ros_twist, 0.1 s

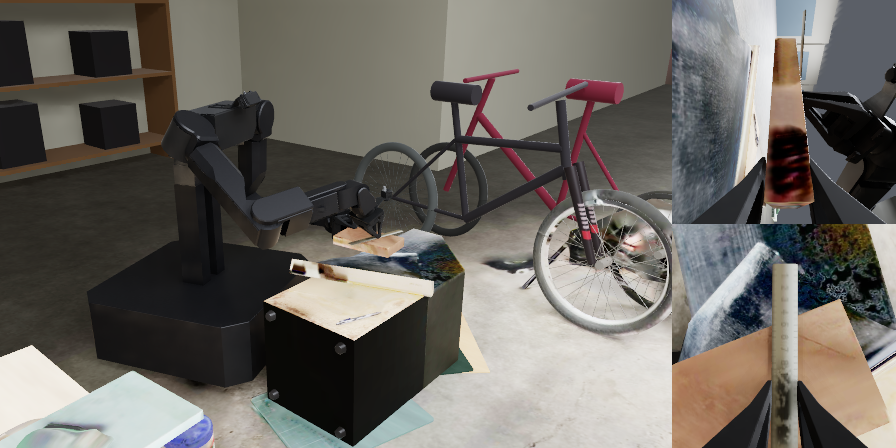R 508 9 134, 26 38 -89, 82 -57 0, 19. L 414 75 105, 75 -67 0, 0 0 100, 31. Camera 982 -1671 802, -32 88 -34, 94 34 0

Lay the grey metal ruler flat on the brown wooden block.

right_twist: {linear: {x: 0.006, y: -0.001, z: 0.002}, angular: {x: 0.00, y: 0.00, z: 0.00}}
right_gripper: {position: 0.000}
left_twist: {linear: {x: 0.000, y: 0.000, z: -0.004}, angular: {x: -0.01, y: 0.03, z: 0.00}}
left_gripper: {position: 0.000}
